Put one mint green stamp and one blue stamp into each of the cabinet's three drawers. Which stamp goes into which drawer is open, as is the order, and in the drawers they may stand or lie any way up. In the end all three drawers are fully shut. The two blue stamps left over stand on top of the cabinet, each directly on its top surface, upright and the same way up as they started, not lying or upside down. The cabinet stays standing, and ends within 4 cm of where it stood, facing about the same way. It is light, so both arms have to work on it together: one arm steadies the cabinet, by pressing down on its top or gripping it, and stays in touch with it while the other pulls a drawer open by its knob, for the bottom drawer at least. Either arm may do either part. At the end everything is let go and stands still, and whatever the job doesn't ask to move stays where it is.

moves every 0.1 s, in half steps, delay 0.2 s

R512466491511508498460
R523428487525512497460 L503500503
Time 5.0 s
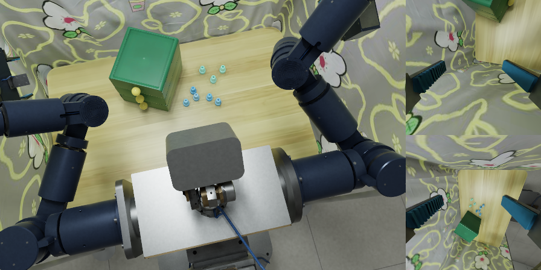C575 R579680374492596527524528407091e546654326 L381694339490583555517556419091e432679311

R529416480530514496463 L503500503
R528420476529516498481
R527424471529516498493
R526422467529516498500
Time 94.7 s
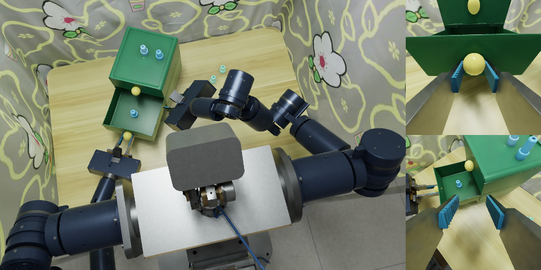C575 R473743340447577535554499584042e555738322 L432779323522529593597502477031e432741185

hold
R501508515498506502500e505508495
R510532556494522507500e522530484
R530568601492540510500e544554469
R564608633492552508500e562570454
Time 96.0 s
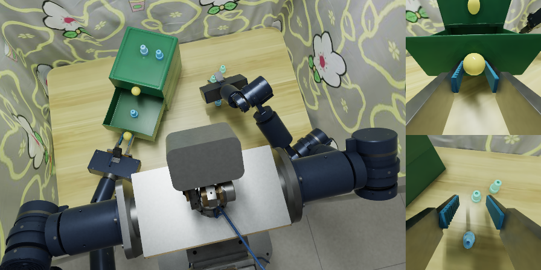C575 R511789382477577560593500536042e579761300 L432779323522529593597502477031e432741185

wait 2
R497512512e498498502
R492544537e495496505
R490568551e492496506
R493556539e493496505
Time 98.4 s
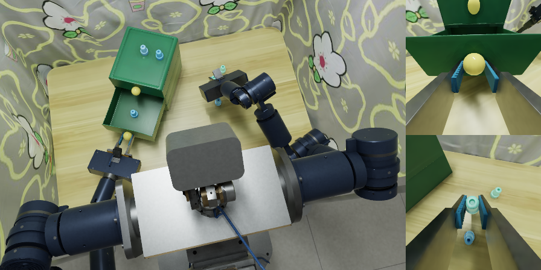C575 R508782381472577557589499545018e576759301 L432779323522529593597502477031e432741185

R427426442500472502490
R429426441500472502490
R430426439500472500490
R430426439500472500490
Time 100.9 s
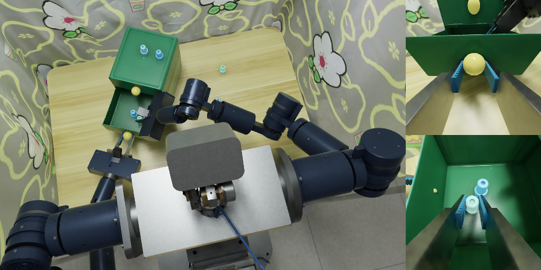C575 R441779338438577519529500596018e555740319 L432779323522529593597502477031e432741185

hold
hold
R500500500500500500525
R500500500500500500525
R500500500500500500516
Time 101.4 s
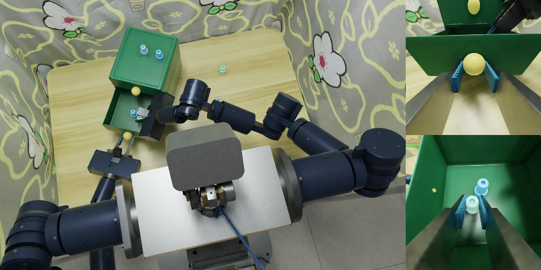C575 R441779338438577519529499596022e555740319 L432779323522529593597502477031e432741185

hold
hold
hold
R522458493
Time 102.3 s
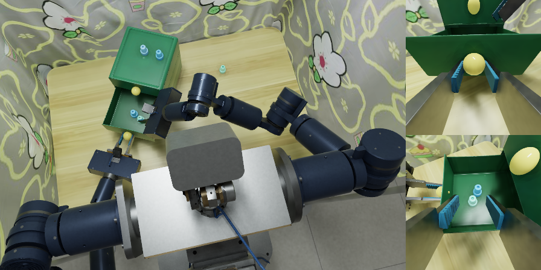C575 R448762338437575521531499595042e557738323 L432779323522529593597502477031e432741185

R508398557506514512500
R503398560506514512500
R500444535503508507500e484484498
R500488508e489504485
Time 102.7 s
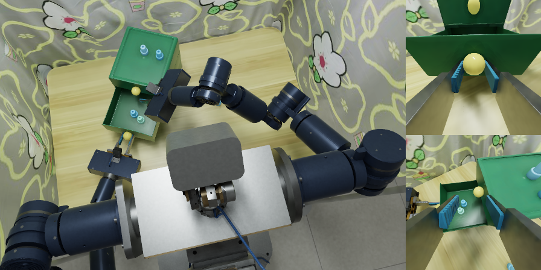C575 R452741349434569531541499591042e555734326 L432779323522529593597502477031e432741185

R501502496
hold
hold
hold
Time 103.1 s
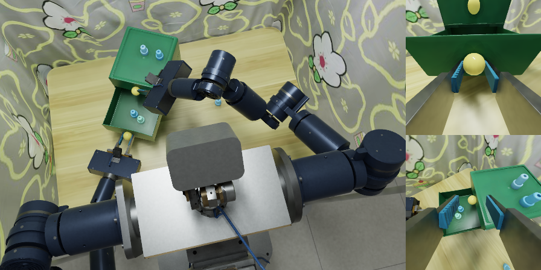C575 R452736352433567533544499590042e553732326 L432779323522529593597502477031e432741185

R493502513502502502500e499506494
R482510545502506509500e500516482
R476526581503510513500e501528467
R482544596503514513500e501534457
R494554589504514509500e501530459
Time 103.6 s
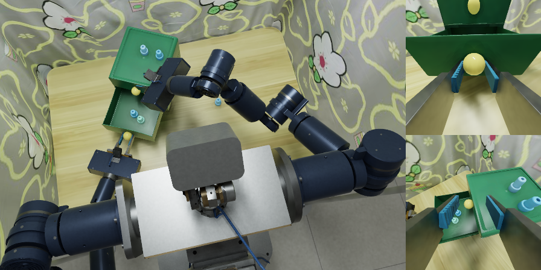C575 R450737359432564536546499589042e553734323 L432779323522529593597501477031e432741185

R500542555503508503500e502518474
R502518519e500506490
hold
hold
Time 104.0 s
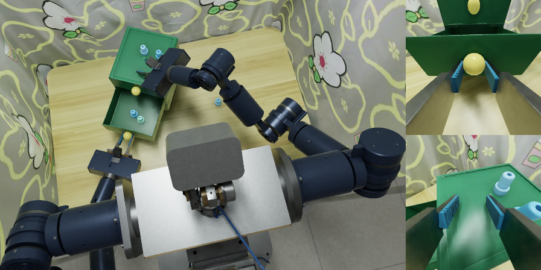C575 R448746374432560543553499585042e554739317 L432779323522529593597501477031e432741185

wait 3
R502502500
R502506500
R500506500
R500504500
R502504500
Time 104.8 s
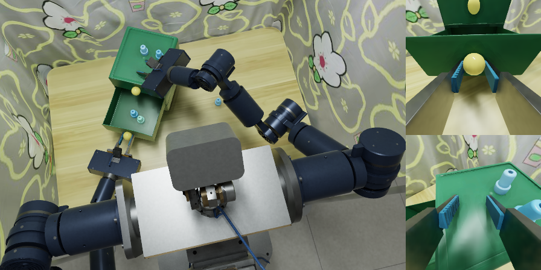C575 R448747374432560543553500585042e554740316 L432779323522529593597501477031e432741185

R502504500
R502506500e510502510
R502506500e509502512
hold
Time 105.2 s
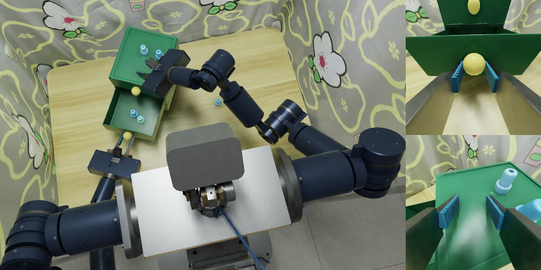C575 R448747374431559543553500585042e554740316 L432779323522529593597501477031e432741185

R502502500
R502504498
R500504500
R500502500
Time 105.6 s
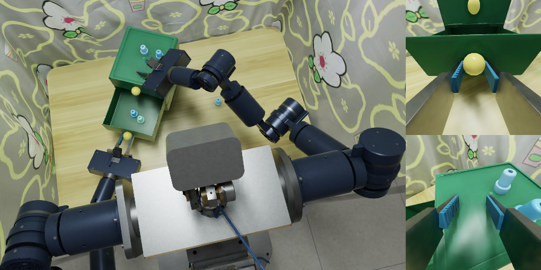C575 R448747374431559543553500585042e555741317 L432779323522529593597501477031e432741185

R502504500
R502502500
hold
hold
hold
R500502500
R500502500
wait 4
L501500504e501504504
L505500515e507508514
L508500528500500502490e517514526
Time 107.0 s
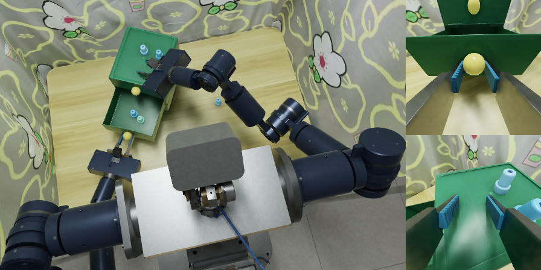C575 R448747374431558543553500585042e555741317 L432779323522529593597501477031e432741185

L510498539e524520538
L513498550499500506490e532522548
L513500558499500506490e536522557
L515500563499500506490e539522564
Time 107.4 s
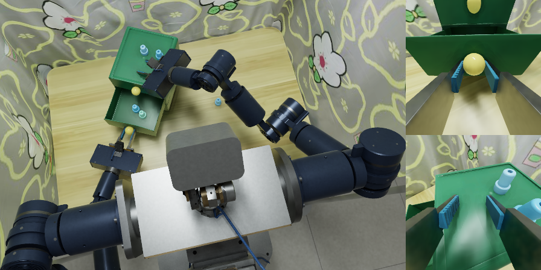C575 R448747374431558543553500585042e555741317 L434779329521530593597502477031e436744191

L516500567497498505490e540518568
L516500567493498505490e541512571
L515498563493498505490e539508570
L513500558493496505490e536502566
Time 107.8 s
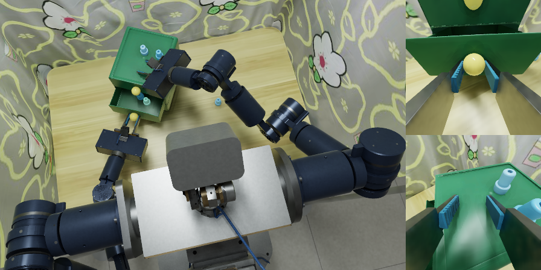C575 R448747374431558543553500585042e555741317 L437779343519533592598504478031e444748205

L512500554491496502490e533498561
L512500546491496502490e528496556
L510498537494496501490e523494544
L506500526494498501490e517496533
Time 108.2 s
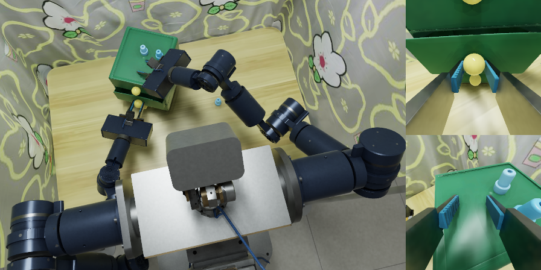C575 R448747374431558543553500585042e555741317 L440779355516539591598505480031e451749218

L503500515e510498521
L501500506e503498507
hold
hold
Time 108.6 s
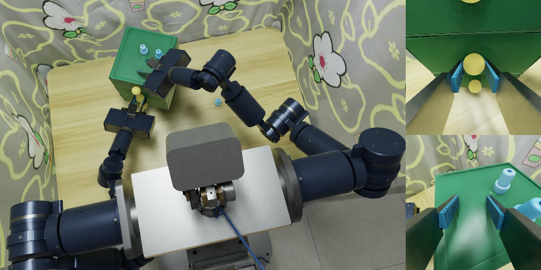C575 R448747374431558543553500585042e555741317 L441779359515542590598504482031e454748224

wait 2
L500500500500500500532
L500502498500500500532
L500502500500500500525
hold
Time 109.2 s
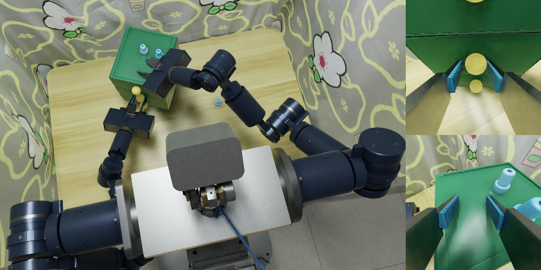C575 R448747374431558543553499585042e555741317 L440779359514542590598504483048e454748224

hold
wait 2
L497500493
L497500487
L497500487
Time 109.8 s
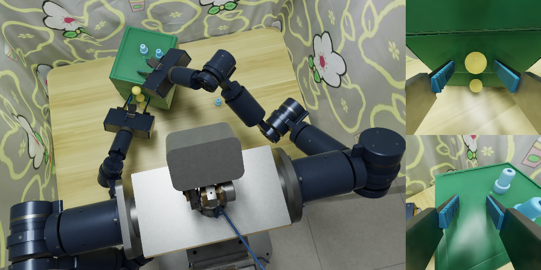C575 R449747374431558543553499585042e555741317 L441780359514542590598504482062e454748224

L498500489e471516481
L499500494e467520482
L495486485
L493470476
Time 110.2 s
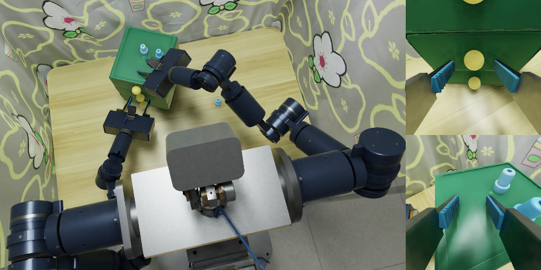C575 R449747374431558543553499585042e555741317 L441780357515542590598503482062e452749221

L495480485
L499496496e493504494
Le490506498
hold
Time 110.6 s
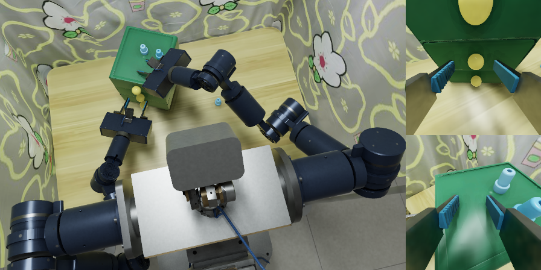C575 R449747374431558543553499585042e555741317 L440775354515542590598504482062e451749218

hold
hold
L500532490494504499500e479512495
L494590470484512498500e440534486
L486600464482514498500e429536486
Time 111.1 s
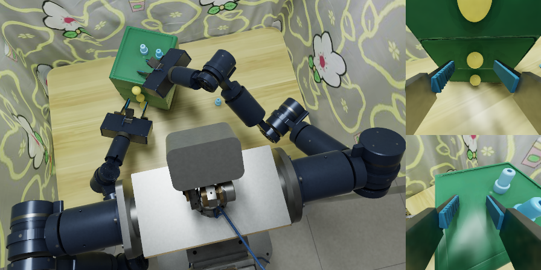C575 R449747374431558543553499585042e555741317 L440777353515543589598503482062e449750218

L488548481492508500500e462518494
L497508495
hold
hold
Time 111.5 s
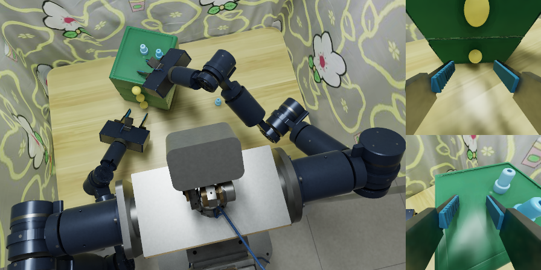C575 R449747374431558543553499585042e555741317 L438791348521550584597501475062e440755216

hold
L505510515e497506514
L514532548e487518540
L519542572e480524561
L515532561e484518552
L504512528e491508523
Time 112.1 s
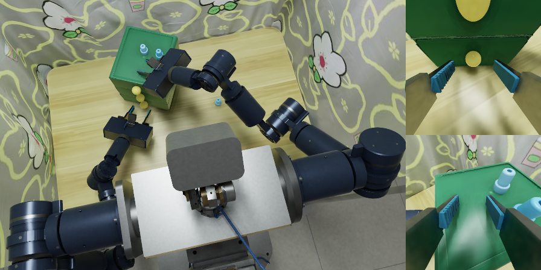C575 R449747374431558543553499585042e555741317 L440795355522550584597500475062e439756220

L501498506
L506510512e495504511
L501502506
hold
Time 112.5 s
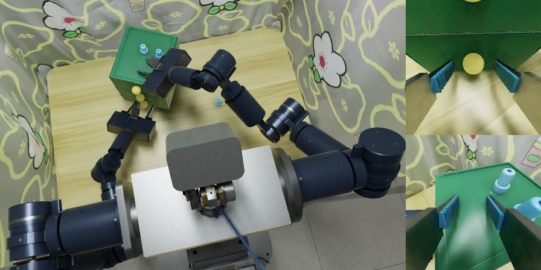C575 R449747375431558543553500585042e555741317 L441798360522550584597501475062e437758225

hold
hold
L500498500500500500460
L500500500500500500460
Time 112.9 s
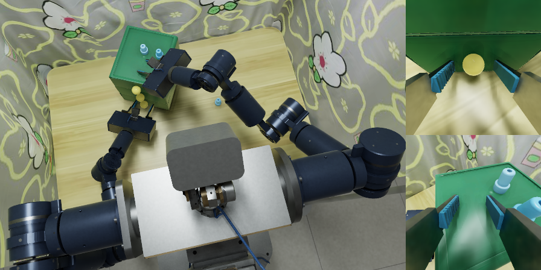C575 R449747375431558544553499585042e555741317 L441799360522550584597500475062e437759226

L500500500500500500460
L498500500500500500470
L500500500500500500470
L500500500500500500470
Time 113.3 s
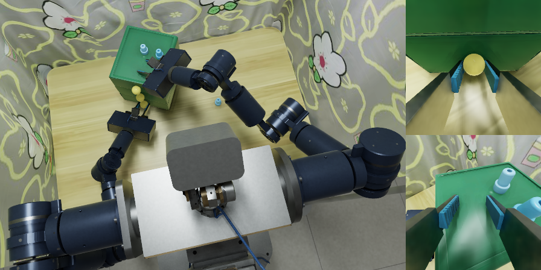C575 R449747375431558544553500585042e555741317 L441799360521550584597501475031e436759225

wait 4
L499500496e499500494
L496500481504500501490e493500478
L490500463506500499490e484498453
L486502445508502500490e475496437
L483500431508502500490e470490424
L479500421506500499490e466482414
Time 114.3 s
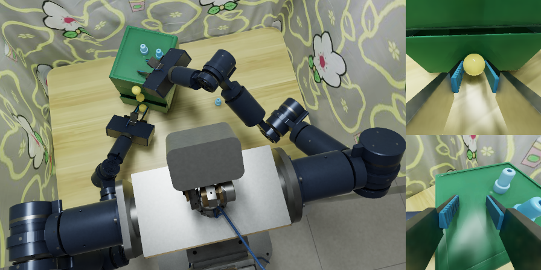C575 R449747375431558543553500585042e555741317 L440799355522547585597501474031e434758219

L480500416506498499490e465476412
L481500414e465468412
L479500419501498496490e466466423
L481500430499496496490e469468436
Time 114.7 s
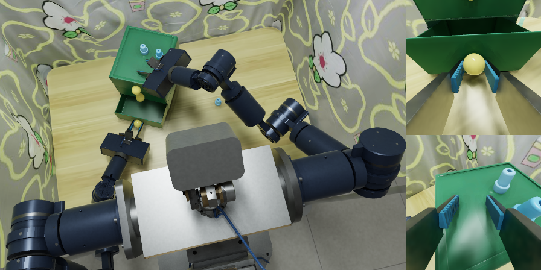C575 R449747375431558543553500585042e555741317 L436798338522543588597503474031e427754202

L486504444e477472450
L489502467e484482470
L495502487e494494488
hold
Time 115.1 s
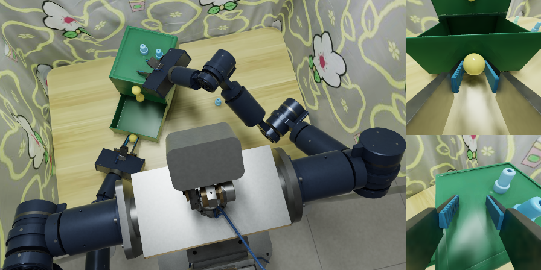C575 R449747374431558543553500585042e555741317 L433798325522543588597503475031e421748189

hold
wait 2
R508458494
R515416489
R535420479
